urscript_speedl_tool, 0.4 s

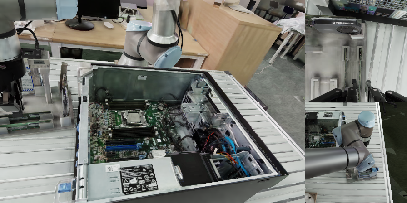R -264 404 357, 0 100 0, 37 0 -93, 17. Camera 491, 15 63 76, 97 -23 0

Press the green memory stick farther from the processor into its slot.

speedl(in_tool([0.000, 0.000, 0.058, 0.00, 0.00, -0.01]), a=5)
rq_move(204)
